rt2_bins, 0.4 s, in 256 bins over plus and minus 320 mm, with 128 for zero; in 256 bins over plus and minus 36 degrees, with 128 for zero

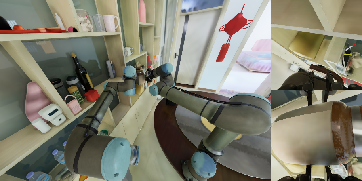R 569 82 548, 65 57 -50, 51 16 85, 22. L 519 197 554, 83 11 -54, 51 24 83, 22. Camera -247 21 915, 82 18 -54, 16 -98 -8

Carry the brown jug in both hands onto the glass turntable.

0 129 121 122 128 127 120 192 131 121 122 128 128 121 192
